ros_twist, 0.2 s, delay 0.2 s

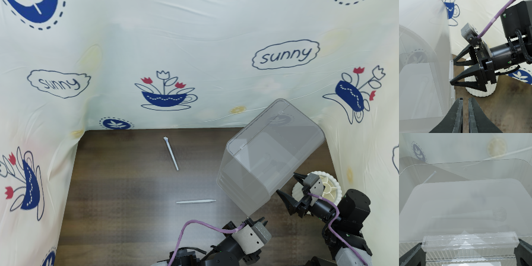R 262 -256 164, 72 63 -29, 65 -76 -3, 74. L 139 -132 263, 57 -80 -20, -81 -58 0, 5. Camera 60 40 938, 45 -3 -89, -3 -100 2

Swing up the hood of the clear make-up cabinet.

right_twist: {linear: {x: -0.047, y: -0.034, z: 0.067}, angular: {x: -0.14, y: 0.18, z: 0.02}}
right_gripper: {position: 0.071}
left_twist: {linear: {x: 0.000, y: 0.000, z: 0.000}, angular: {x: 0.00, y: 0.00, z: 0.00}}
left_gripper: {position: 0.005}
